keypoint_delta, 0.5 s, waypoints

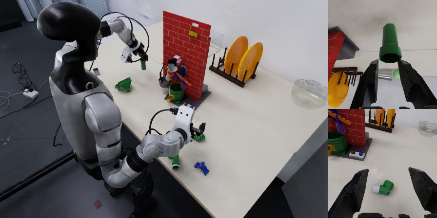R 108 564 486, 55 31 78, 84 -13 -53, 59. L -98 579 915, 42 86 28, -59 2 81, 27. Camera 683, 0 72 70, 100 0 0

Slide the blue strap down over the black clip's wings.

R561455512420588443376624493 L507422457548497427504495465
